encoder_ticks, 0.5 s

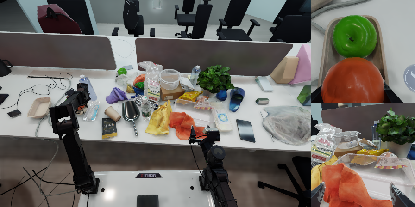R joints 6 2 0 2 2 5, 244 -282 165, 100 7 -2, 6 -99 -10, 88. L joints 12 123 94 -28 -30 -39, 493 498 72, 33 60 -73, 87 -49 -1, 71. Camera -128 -14 840, 63 -3 -78, -3 -100 2
2119,2068,2043,2074,2071,2105,88,2189,3452,3116,1734,1704,1600,71

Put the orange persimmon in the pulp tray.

2119,2068,2043,2074,2071,2105,88,2193,3471,3091,1775,1706,1601,61
